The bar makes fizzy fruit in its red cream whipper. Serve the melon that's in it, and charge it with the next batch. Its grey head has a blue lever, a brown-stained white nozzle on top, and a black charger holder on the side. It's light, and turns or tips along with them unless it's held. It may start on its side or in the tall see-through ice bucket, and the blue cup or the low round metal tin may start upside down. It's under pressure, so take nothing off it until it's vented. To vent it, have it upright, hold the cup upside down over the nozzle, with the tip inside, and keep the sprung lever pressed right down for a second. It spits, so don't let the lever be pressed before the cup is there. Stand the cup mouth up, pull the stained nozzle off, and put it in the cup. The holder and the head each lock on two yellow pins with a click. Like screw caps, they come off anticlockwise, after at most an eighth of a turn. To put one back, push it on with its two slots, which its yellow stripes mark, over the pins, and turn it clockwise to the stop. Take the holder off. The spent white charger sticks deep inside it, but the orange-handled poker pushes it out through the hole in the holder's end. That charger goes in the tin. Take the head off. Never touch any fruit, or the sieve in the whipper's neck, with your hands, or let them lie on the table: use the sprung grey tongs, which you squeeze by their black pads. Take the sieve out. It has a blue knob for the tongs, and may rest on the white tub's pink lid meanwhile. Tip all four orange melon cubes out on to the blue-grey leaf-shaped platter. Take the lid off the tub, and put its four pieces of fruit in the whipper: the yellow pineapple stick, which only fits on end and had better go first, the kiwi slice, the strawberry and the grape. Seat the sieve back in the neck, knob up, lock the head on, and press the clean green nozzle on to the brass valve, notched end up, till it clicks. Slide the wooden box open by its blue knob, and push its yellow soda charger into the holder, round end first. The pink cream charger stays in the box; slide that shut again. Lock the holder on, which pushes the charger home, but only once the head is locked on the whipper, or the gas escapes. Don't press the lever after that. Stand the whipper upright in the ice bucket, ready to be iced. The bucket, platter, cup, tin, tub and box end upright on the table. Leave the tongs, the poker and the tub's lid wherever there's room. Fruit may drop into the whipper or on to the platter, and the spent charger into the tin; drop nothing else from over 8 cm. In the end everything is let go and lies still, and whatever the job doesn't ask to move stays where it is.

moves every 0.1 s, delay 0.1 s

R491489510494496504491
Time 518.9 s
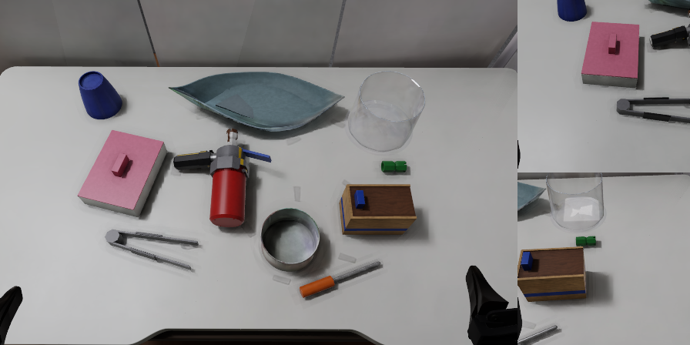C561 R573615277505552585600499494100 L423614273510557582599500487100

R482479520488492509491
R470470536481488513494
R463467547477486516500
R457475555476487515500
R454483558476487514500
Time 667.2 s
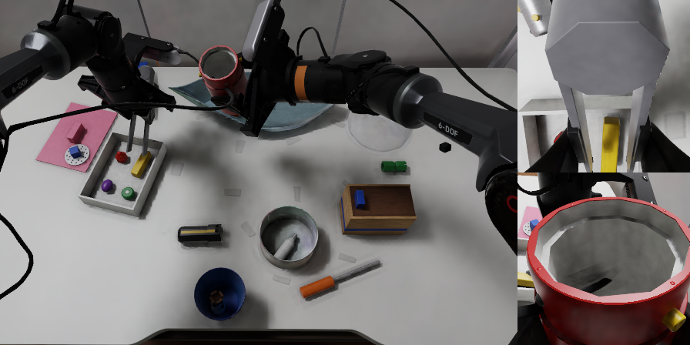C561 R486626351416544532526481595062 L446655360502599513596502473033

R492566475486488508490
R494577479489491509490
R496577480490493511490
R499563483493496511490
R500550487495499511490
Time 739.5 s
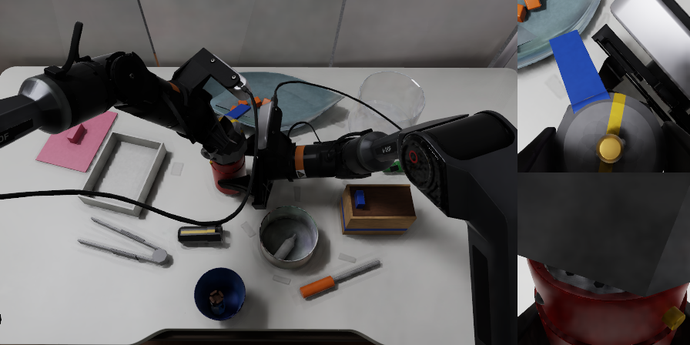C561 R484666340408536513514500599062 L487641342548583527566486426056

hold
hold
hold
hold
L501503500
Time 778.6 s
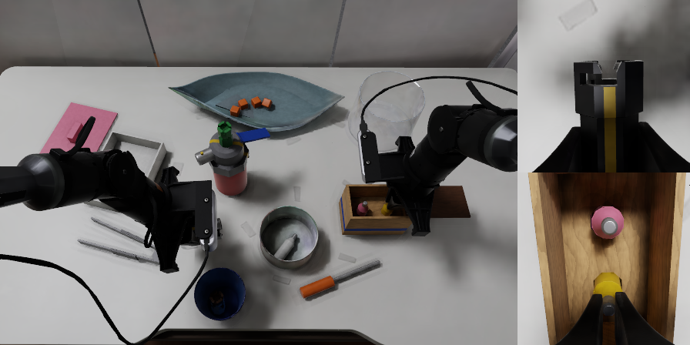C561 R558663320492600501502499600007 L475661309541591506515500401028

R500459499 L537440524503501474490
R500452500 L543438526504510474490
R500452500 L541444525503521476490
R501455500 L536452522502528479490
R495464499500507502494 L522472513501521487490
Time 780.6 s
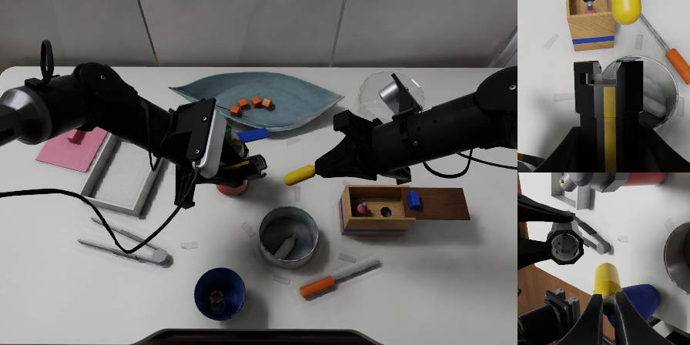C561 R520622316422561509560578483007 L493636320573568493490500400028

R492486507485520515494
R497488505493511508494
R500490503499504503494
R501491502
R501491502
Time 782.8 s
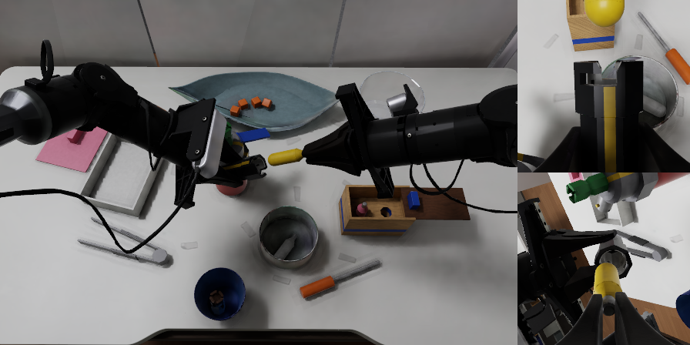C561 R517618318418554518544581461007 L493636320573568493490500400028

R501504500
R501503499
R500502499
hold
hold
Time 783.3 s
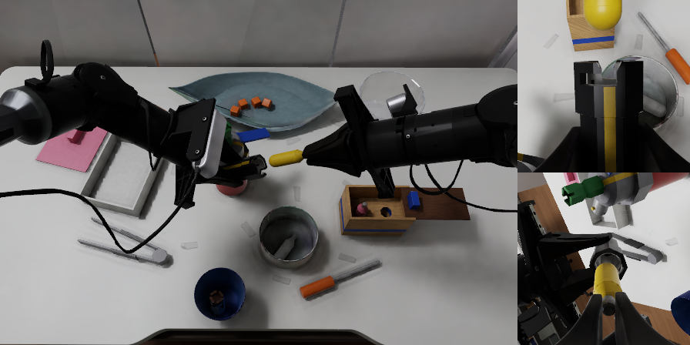C561 R517618318418555518546580462007 L493636320573568493490500400028

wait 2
R498502499
R497503499500499499494
R495504500
R493504501
R494504501
R494506502
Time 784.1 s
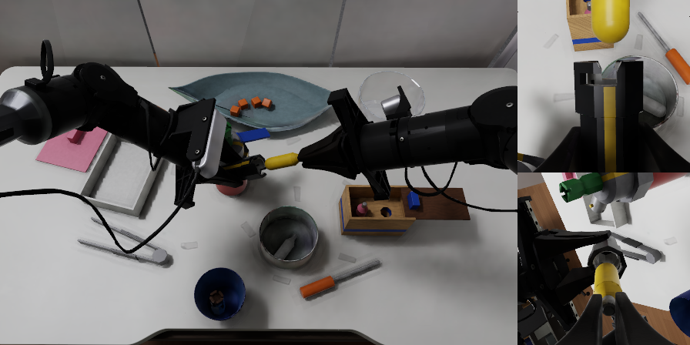C561 R515619317419556518547580463007 L493636320573568493490500400028

R493507502
R493507502
R492507503
R491507503
R492506503
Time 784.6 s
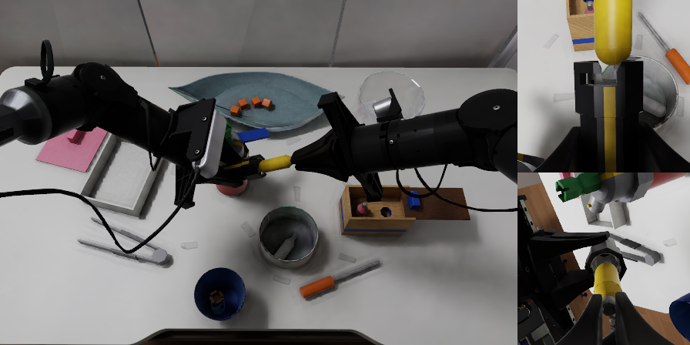C561 R513621317419557517548580463007 L493636320573568493490500400028

R492506503
R491507503
R491507503
R491507503
R492507503
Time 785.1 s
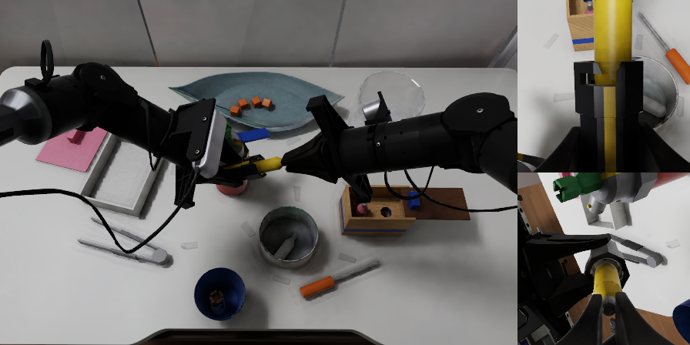C561 R510623317419557517548580463007 L493636320573568493490500400028

R492507503
R492507503
R492507502
R492507502
R491507502
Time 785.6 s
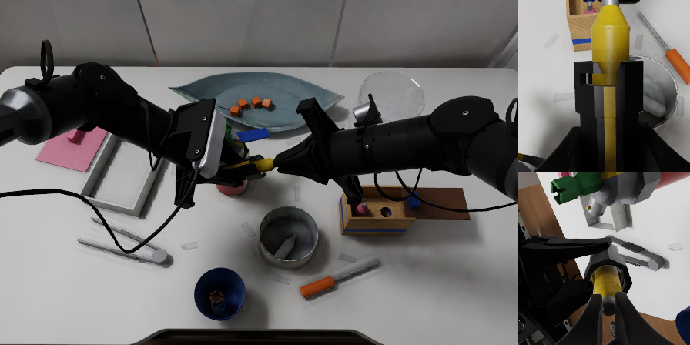C561 R507624318420557518548580463007 L493636320573568493490500400028

R491507502
R491506502
R491506502
R490507501
R490507500 L502499499
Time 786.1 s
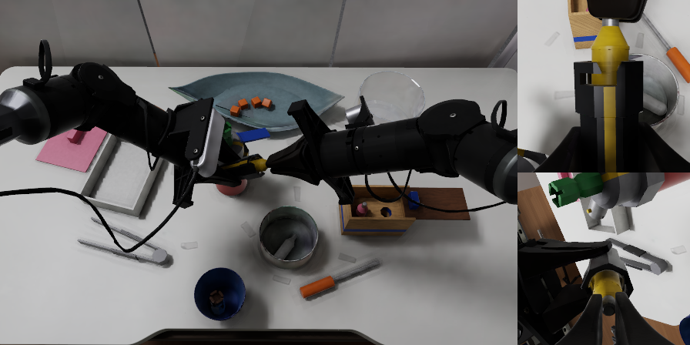C561 R505626319420557519547580463007 L492637321572569493491499400028

R489508500 L503498499
R488508500 L504498498
R490507500 L504497498
R493505499 L503498499
R495503500 L502498500
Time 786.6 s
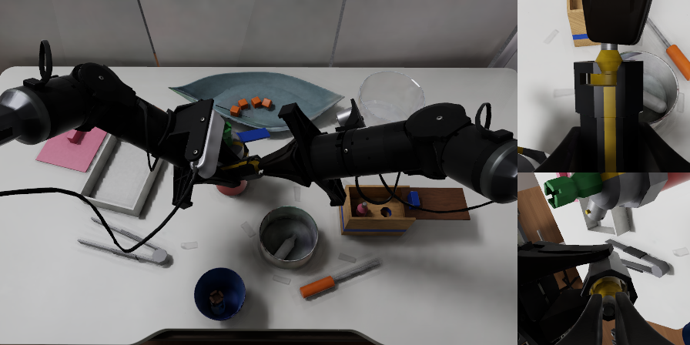C561 R502628319420557518548580463007 L492637320572569493490500400028

R496503500 L502498500
R496503500 L502498500
R496503500 L501498500
R497502500
R498501500
hold
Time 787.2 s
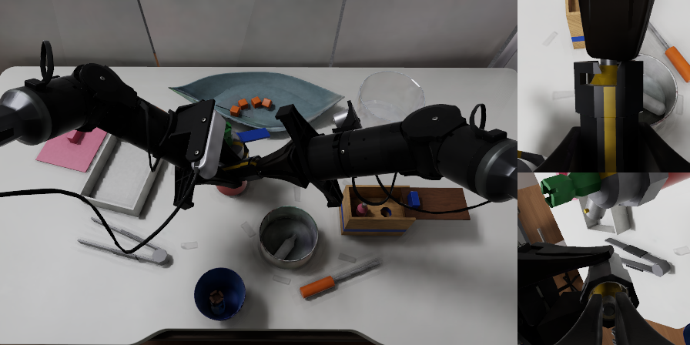C561 R502628319419556518547580462007 L493637320572569493490499400028

hold
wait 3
R500499500500500500518
R500499500499500500518
R500499500500500500513
hold
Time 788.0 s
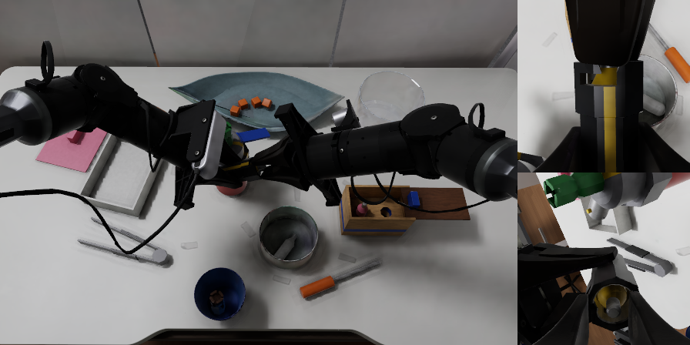C561 R501628319419556518547580462023 L493637320572569492490500401028

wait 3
R510496498
R519491497
R535492495501498494511 L482507498500495510490
R547494496504498489511 L463516494500491521490
R563510498508495476506 L443527493498484529490
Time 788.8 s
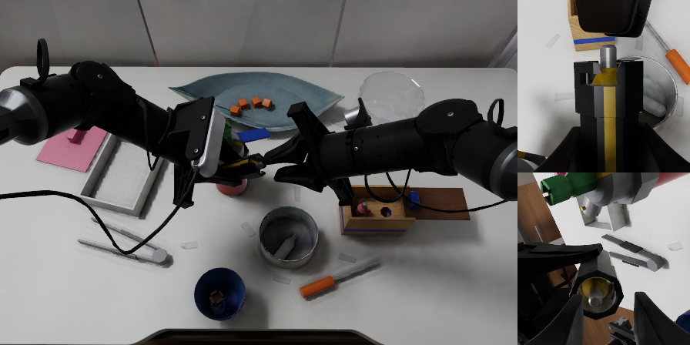C561 R509627318421560516551577463033 L490635320569572496494500400028

R575524500512492465500 L431535494497479532490
R583532503514490458500 L427537500495473530490
R587534505516489455500 L425536506495468528490
R589534507517489455500 L435531515496465524490
R590534508518490455500 L446527520497465521490
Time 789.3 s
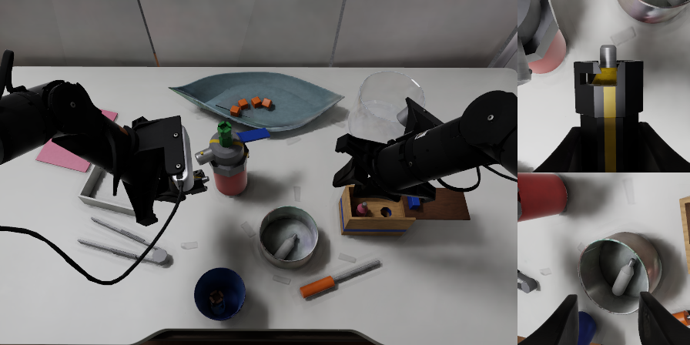C561 R540640316459590517589543485034 L464645318536593507529496404028

R584532507516491458500 L466518516499476514490
R577528507515491461500 L480513509500487508490
R550515508512494475500 L490510505500496504490
R527503508509497488500 L493509503
R510496507506500497500 L494509503
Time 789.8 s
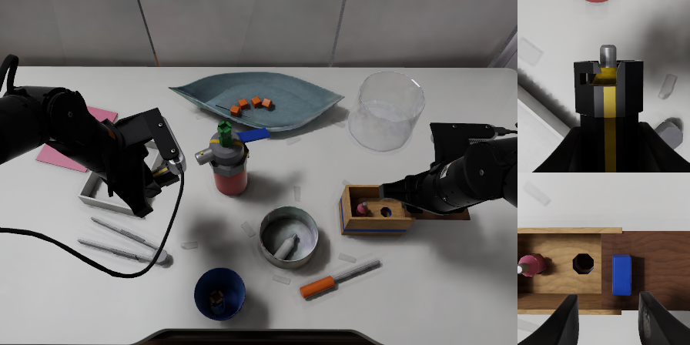C561 R565652317499596527600501501034 L457647321525596512548499412028

R505495506504501499500 L494509503
R504495505504501500500 L495508502
R504495505504501500500 L496505501
R503496504503501500500 L498503499
R501498502 L499502499
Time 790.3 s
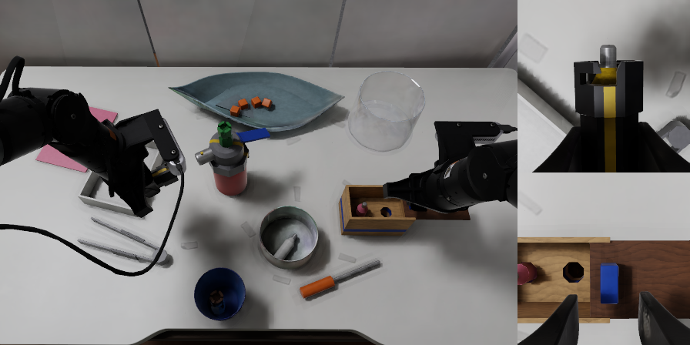C561 R566651318499595530600501500034 L456649322523597512548500412028

hold
hold
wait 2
R500506502
R500513504
R500519505
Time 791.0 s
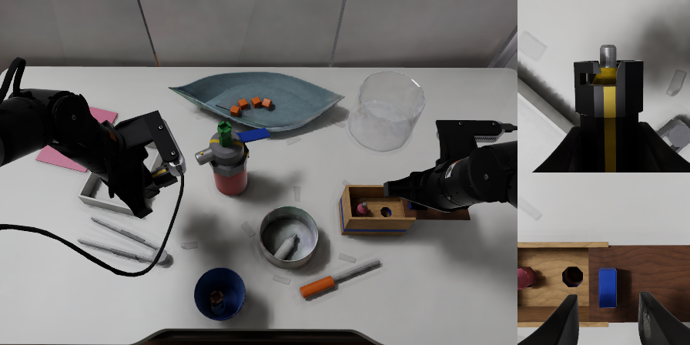C561 R566651319499595532600501500034 L456650322523597512548500412028

R501525505
R501522504
R500518504
R500511502
R500507500
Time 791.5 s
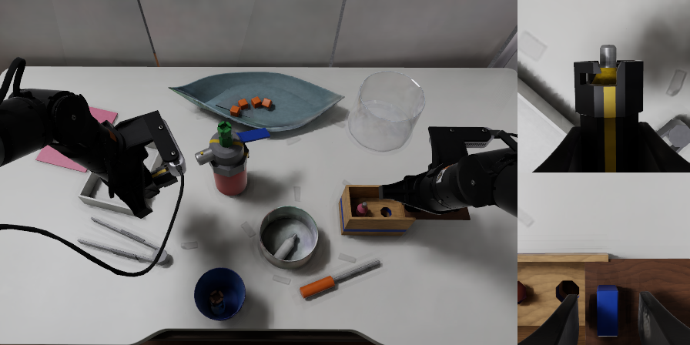C561 R566658321499595532600501499034 L456650322523597512548500412028

R500505499
R500505498
R500505498499501500473
R500505498498501500473
R500504499499501500485
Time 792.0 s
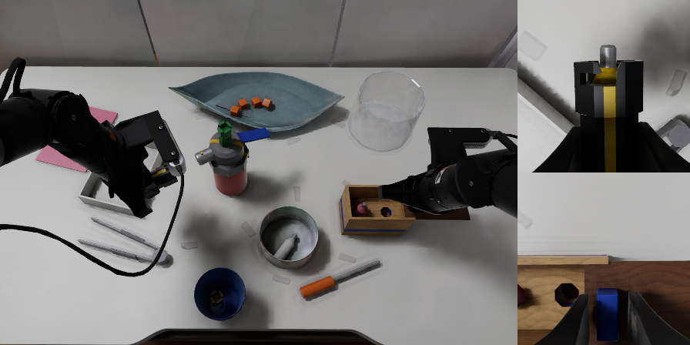C561 R566658321500595532600501499012 L456650322523597512548500412028

R500503499499500500495
R500503499
R500503499
R500503499
R500503499
R500503499
R500503499
R500503499
R500503499
R500503499
R500503499
R491503499
R482503499
R471503500
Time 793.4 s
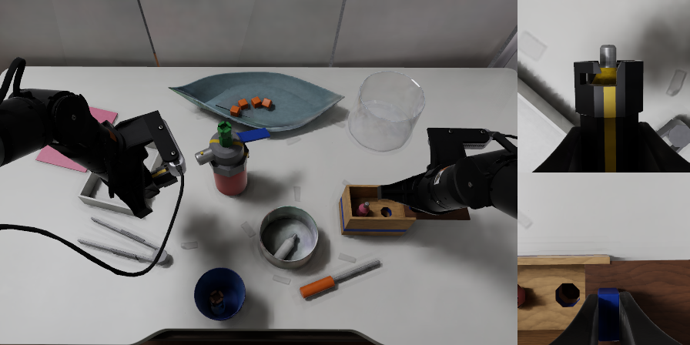C561 R565658321500595533600500499012 L456650322523597512548500412028

R465503499
R462503499
R462503499
R465502499
R468502499
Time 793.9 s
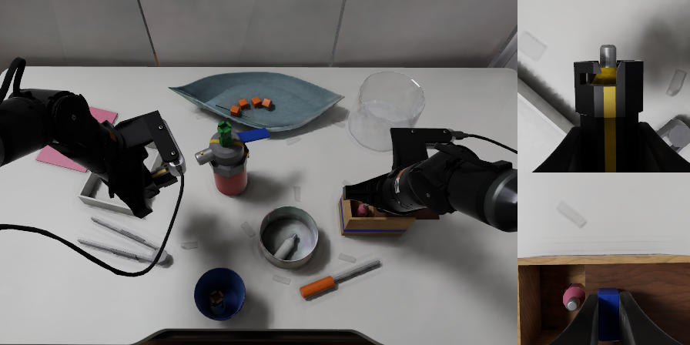C561 R550658321500595533600500499012 L456650322523597512548500412028

R475503499
R481502499
R488502499
R492502499498501501490
R495503499
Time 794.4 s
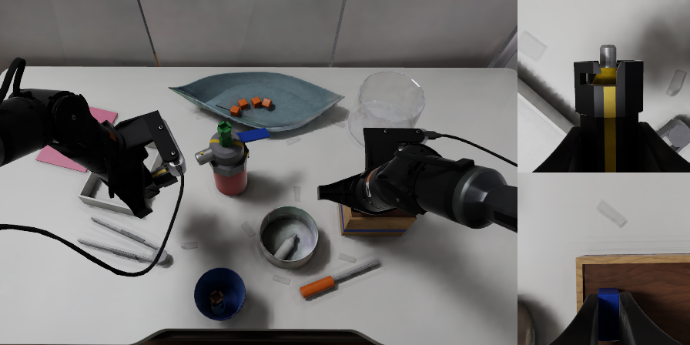C561 R543658321500595533600500499012 L456650322523597512548500412028

R497503499
R497502499
R497502499
R497502499
R497503499
R497503499
R497503499
R497502499499501500520
R497502499499500500520
R497502499499500500515
R498498500
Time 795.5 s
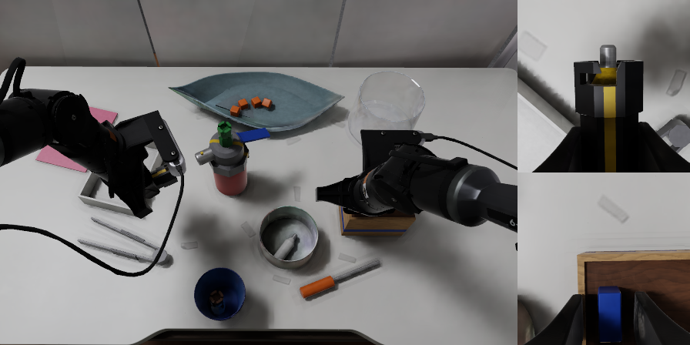C561 R543660320501595531600500499030 L456650322523597512548500412028

R498497501
R498497501
R499497501
R500497501
R500498501
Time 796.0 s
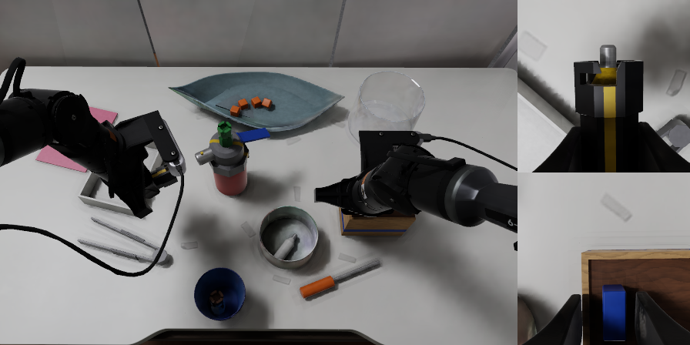C561 R542660320500595531600500499030 L456650322523597512548500412028

R501489498
R503479494
R500473494502497501540
R497473494504493501540
R481479502512480502540
R467484509519470503529
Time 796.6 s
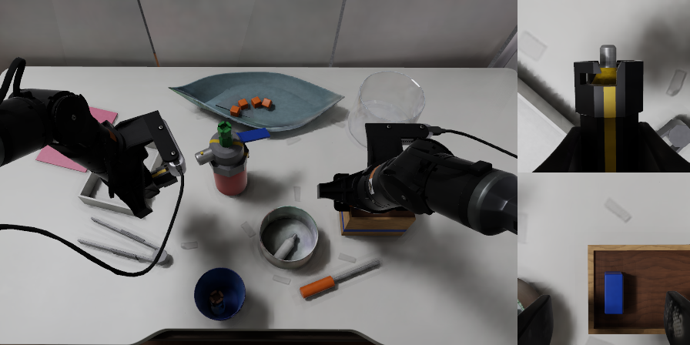C561 R541650319496593536600503505076 L456650322523597512548500412028

R452495514524462505516
R443504517525458507505
R439511517524460509500
R439518516521462511500
R443519514520467513500
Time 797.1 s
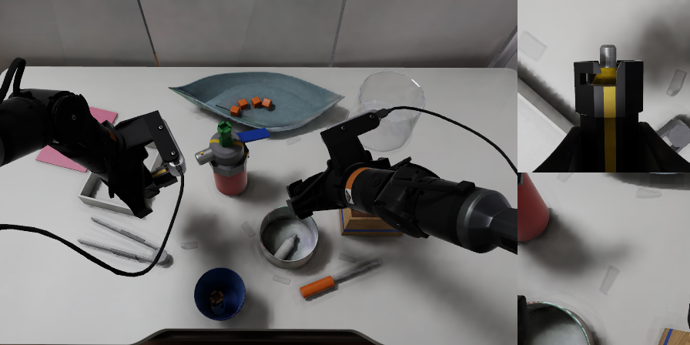C561 R519651327462576552584505554091 L456650322523597512548500412028

R446519513520471515500
R453515513521476518500
R457512512522480519500
R466506511521485519500
R473501511521489518500
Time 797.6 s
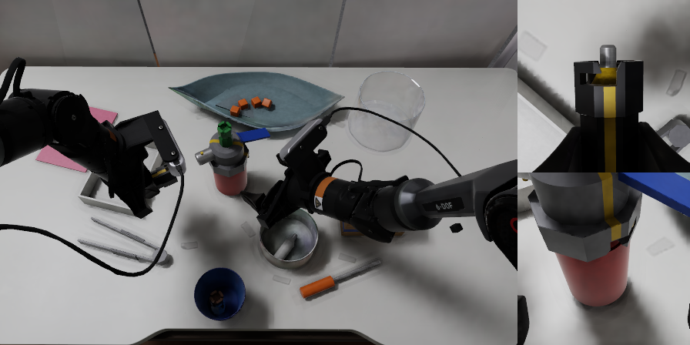C561 R499659332430550551561504579091 L456650322523597512548500412028

R485496509515494512500
R494495505509497507500
R499496503504499503500
R501498502
hold
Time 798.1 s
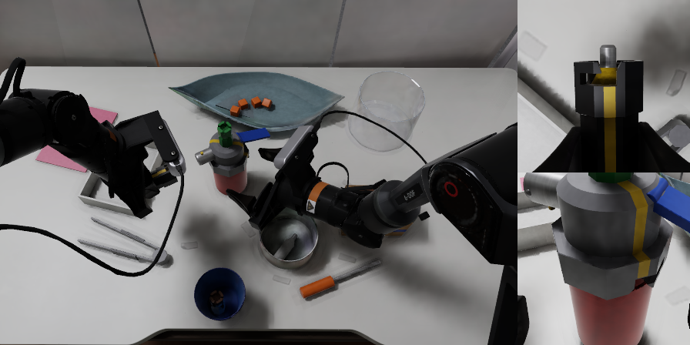C561 R495658334423536553557501582092 L456650322523597512548500412028

hold
hold
hold
hold
hold
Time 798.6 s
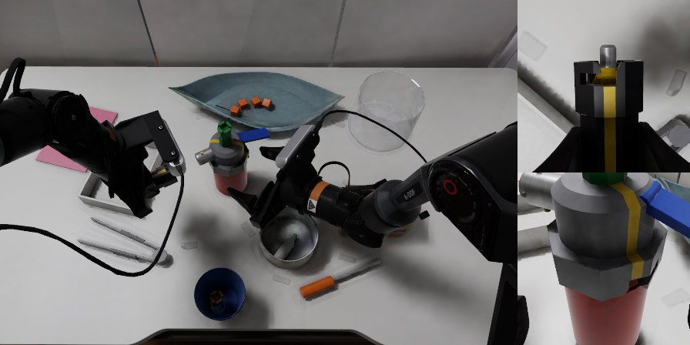C561 R495658334423535553557501582092 L456650322523597512548500412028

hold
R495506502 L503500501
R491511506 L505500503
R485516510 L508500505
R481517512501500499500 L512499507501500499490
R479514512 L514497508
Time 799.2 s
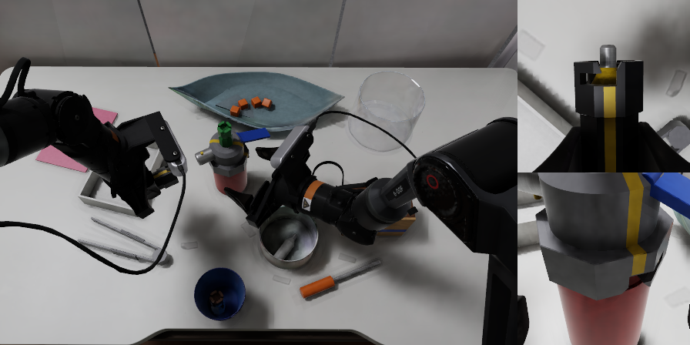C561 R492663337422535552556500583092 L457651322522597511548499413028

R480511513 L513496508
R484508511 L510496507
R488507508 L507496505
R493505504 L505496504
R497504502 L505496504
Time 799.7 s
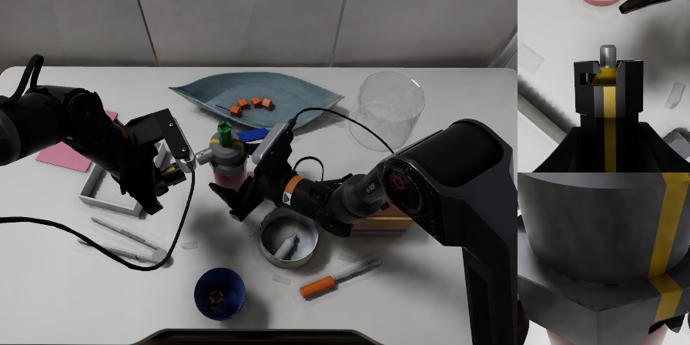C561 R486666341422534553556498583092 L459651323523597511548499412028

R498503500 L505496504
R499502500 L503497503
R499502500498501500461 L502498502
R499502500498501500461
R499501500498501500475
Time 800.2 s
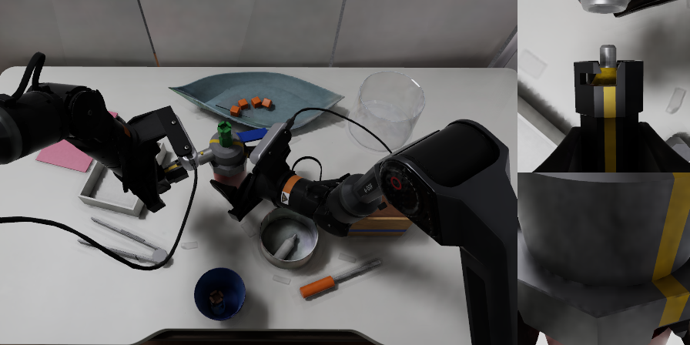C561 R485666341422534553556498583062 L460650324523596512548500412028

R500501500499501500491
R500501500499501500491
R500501500499500500491
hold
hold
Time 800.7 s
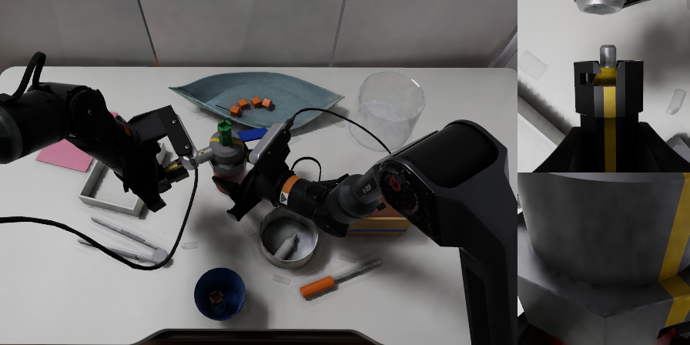C561 R485666341423534553556499583062 L461650324523596512548500412028

hold
hold
L502499502
L505497505
L507496507500501500490
L508495507
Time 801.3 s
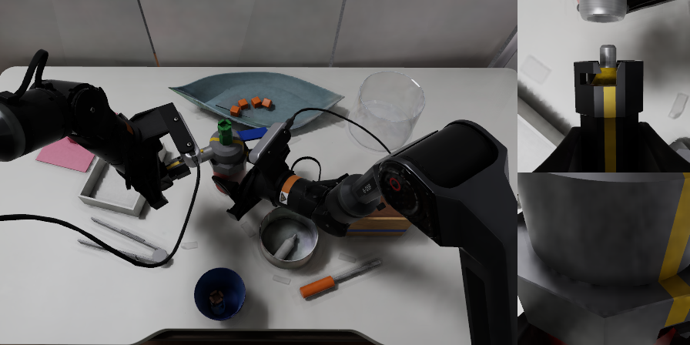C561 R485666341423534553557499582062 L462649327524596514548501412028

L505497502
L502499498
L500501496
L499501497
L499501497
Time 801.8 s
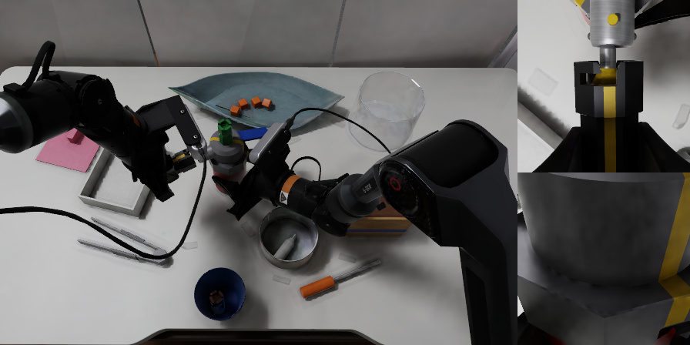C561 R485666341423535553556500583062 L463648328524596514548501412028

L499500497
L499500498
hold
hold
hold
hold
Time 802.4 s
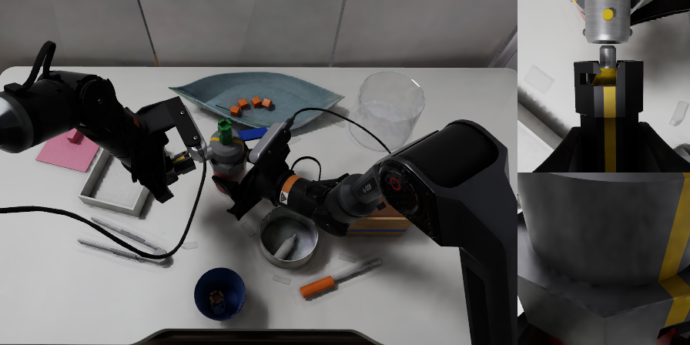C561 R485666341423535553556500583062 L463648327523596512547500412028

hold
L502500501
L504500502500500501490
L506500504
L508501504
L507501504
L508500504
L508500504
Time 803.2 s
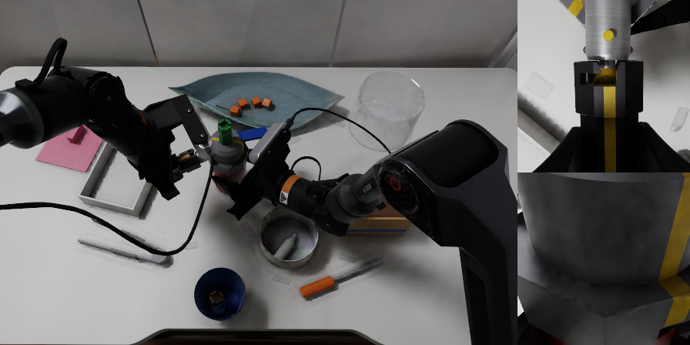C561 R485666341423535553556499583062 L466649329522597512547500412028

L508500504
L508499504
L510498505
L511498506
L513498507
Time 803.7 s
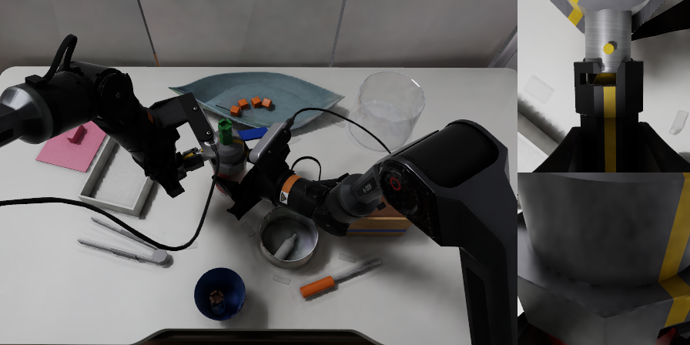C561 R485666341423534553557500582062 L467649329521597510547500412028

L515499507
L516499507502500497490
R498500498 L517499508502500497490
R498500498 L518499508503500497490
R497500497 L517499508503500497490
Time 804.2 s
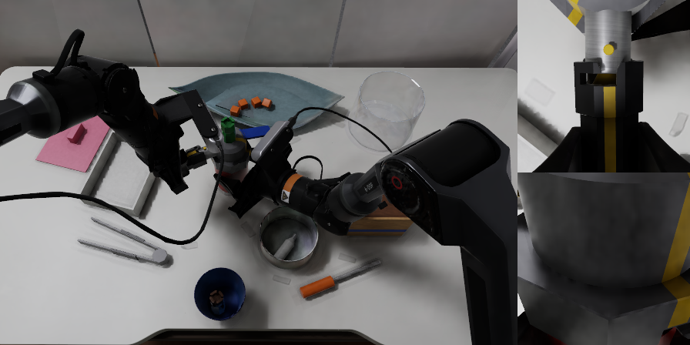C561 R486666342423535554558501582062 L468648330519598509547499412028

R497500497 L517499507503500496490
R497500496 L516499507503500496490
R496500496 L516499506503500496490
R496500496 L516499506503500496490
R496500496 L516500506504500496490
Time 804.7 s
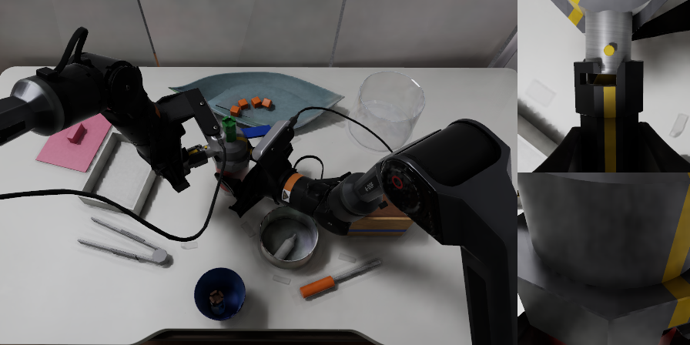C561 R487666343423535554558501581062 L468648330519598509547499412028

R496500496 L516499506504500496490
R496500496 L516499506504501496490
R496500496 L516500507501501495490
R496500496 L516500507498502494490
R496500496 L516500508500502495490
R496500496 L516500509503501496490
R496500496 L514500508507500498490
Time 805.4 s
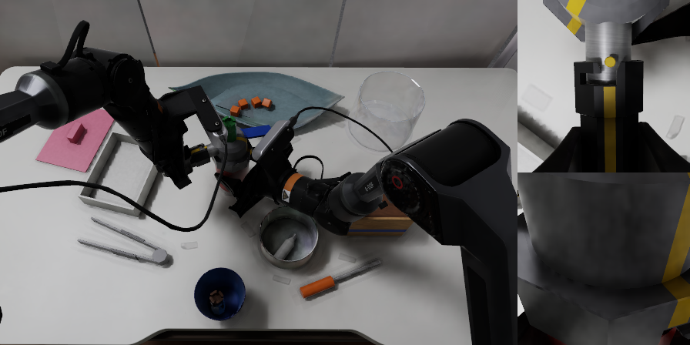C561 R487666342423535554558500582062 L469649331520598506546496411028

R496500496 L513500508510500500490
R496500496 L513500507507500498490
R496500496 L511500506503500496490
R496500496 L509499505501500496490
R497500496 L509499505501499496490
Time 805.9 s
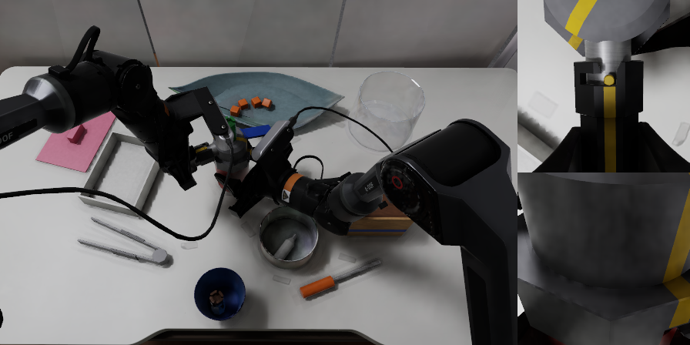C561 R487666342423535554558500582062 L470649332519598509545500411028

R497500496 L509499505501499496490
R497500496 L509499505502499496490
R496500496 L509499505502499497490
R496500496 L508499505502499497490
R497500496 L508499505502500497490
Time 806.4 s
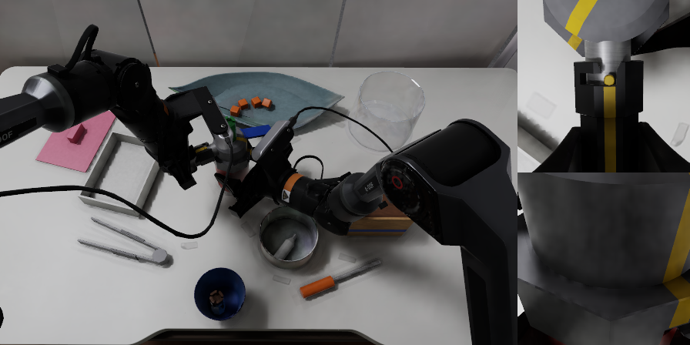C561 R487666342423535554558500582062 L471649332520598509545499411028

R497500496 L508499505502500497490
R496500496 L508499505508499500490
R496500496 L507499505514499503490
R497500496 L506499505522499506490
R496500496 L505499505526500508490
R496500496 L504499504528501509490
R497500497 L504499503527501510490
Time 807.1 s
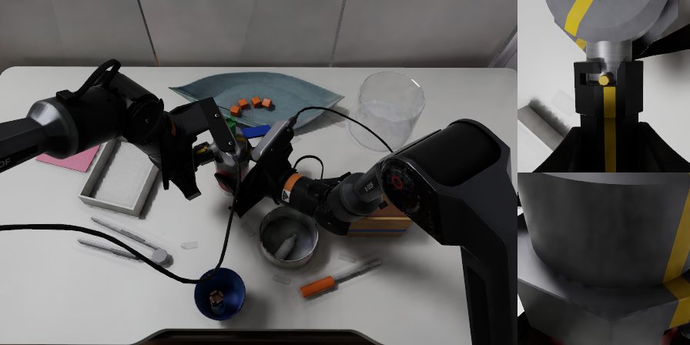C561 R486666342423535554558500582062 L470649332509594532545525414028

R497500497 L503499503527501510490
R497500497 L502498503527501510490
R497500497 L501498502528501511490
R497500497 L500498502527501511490
R497500497 L499497502525501510490
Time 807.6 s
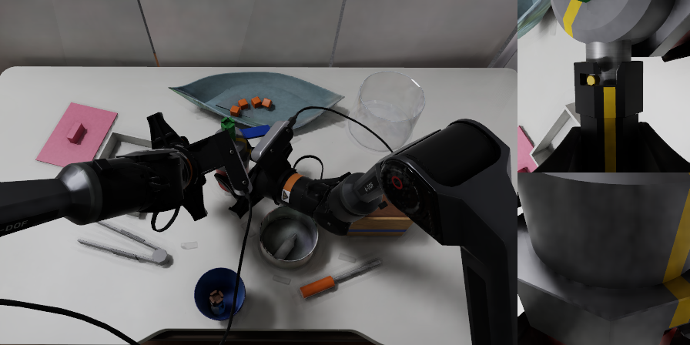C561 R486666342423535554557499582062 L470649332493577563537561430028

R497500497 L499497502522501509490
R497500497 L500497501515501506490
R497500497 L500497501509501504490
R497500497 L500498501504502502490
R497500497 L500498502503502502490
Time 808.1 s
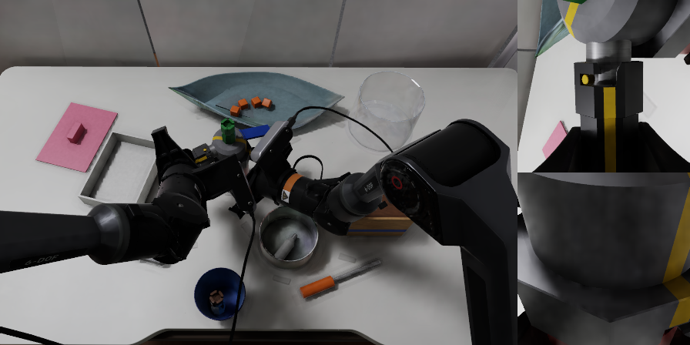C561 R486666342423535554557498582062 L470649332489565575534574442028

R498500497 L501498502503502503490
R498500497 L500498502502503503490
R497500497 L500498502502502503490
R497500497 L500498502502502502490
R497500497 L500498502502502502490
R498500497 L500498502502502502490
R498500497 L499498501499502501490
R497500497 L497499500496503499490
R497500497 L497499500496503499523
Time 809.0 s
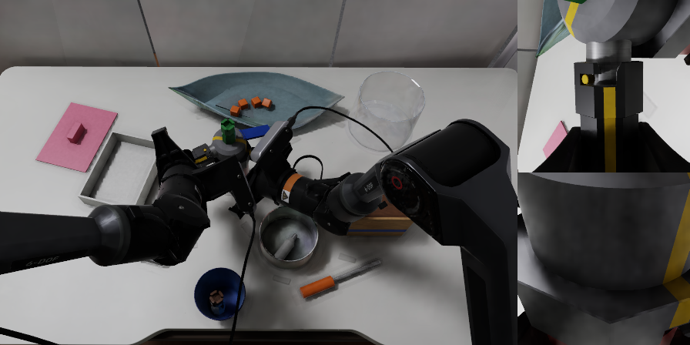C561 R486666342423535554557498582062 L470649332489565575534573441028

R498500497 L498499500497502500523
R498500498 L497499499498500500515
L496499499
R502500501 L496498500
R502500501 L497498501
